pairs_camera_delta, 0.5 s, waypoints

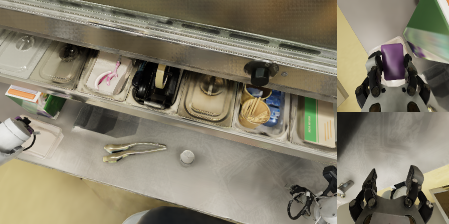R 422 279 716, 10 12 99, 63 76 -16, 84. L -561 55 813, -47 -8 88, 68 -67 30, 56. Camera 864, 0 -42 -91

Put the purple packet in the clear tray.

R: position x=+0 y=+0 z=+0 grip=+1 | L: position x=-14 y=-1 z=+2 rotation rx=-0.1 ry=-1.5 rz=-2.8 grip=-40
